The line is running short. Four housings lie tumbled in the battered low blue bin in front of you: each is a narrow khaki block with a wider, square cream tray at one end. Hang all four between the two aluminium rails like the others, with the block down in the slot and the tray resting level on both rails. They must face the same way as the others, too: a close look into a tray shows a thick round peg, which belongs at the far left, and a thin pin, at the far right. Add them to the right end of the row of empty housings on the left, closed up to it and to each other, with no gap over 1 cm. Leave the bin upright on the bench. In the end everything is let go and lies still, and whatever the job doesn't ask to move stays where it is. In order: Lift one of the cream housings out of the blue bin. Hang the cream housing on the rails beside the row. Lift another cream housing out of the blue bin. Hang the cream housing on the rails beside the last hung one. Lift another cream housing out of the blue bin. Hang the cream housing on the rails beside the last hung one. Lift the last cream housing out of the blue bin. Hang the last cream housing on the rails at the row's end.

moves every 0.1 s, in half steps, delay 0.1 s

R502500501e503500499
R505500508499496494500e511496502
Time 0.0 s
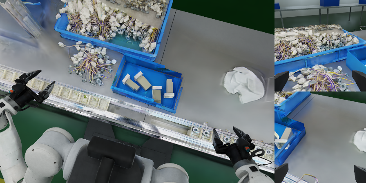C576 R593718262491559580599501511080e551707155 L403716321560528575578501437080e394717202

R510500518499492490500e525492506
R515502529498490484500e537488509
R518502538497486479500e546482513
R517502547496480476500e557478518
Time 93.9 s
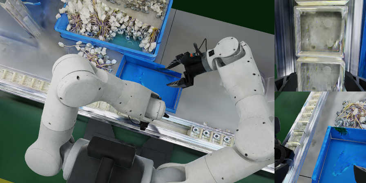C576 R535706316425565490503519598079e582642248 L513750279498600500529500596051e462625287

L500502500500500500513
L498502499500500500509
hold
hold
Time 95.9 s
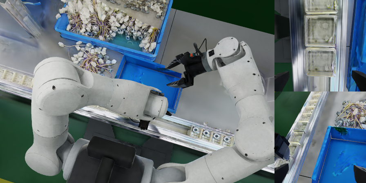C576 R535706316425565490503519598079e582642248 L513734279498600500529500596080e455616281

hold
hold
hold
hold
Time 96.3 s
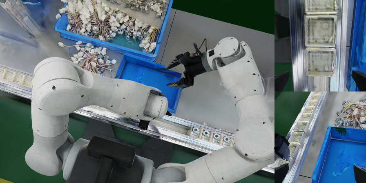C576 R535706316425565490503520598079e582642248 L513734279498600500529500596080e455616281

done
